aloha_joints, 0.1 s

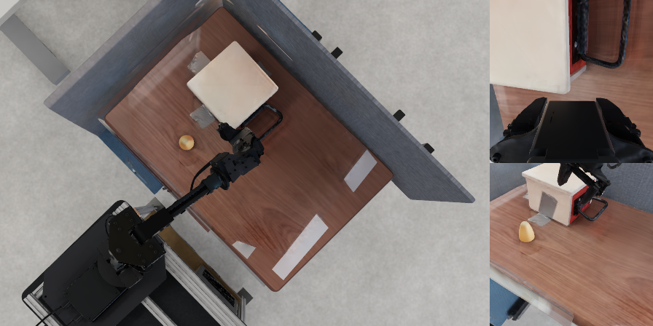R joints -6 15 7 28 69 -12, 351 29 116, 2 37 -93, -4 -93 -37, 50. Camera 295 -69 1398, 3 3 -100, 72 -69 0
[-0.099, 0.258, 0.126, 0.483, 1.200, -0.216, 0.97]

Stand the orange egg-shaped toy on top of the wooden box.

[0.010, 0.149, 0.260, 0.388, 1.124, -0.095, 0.99]
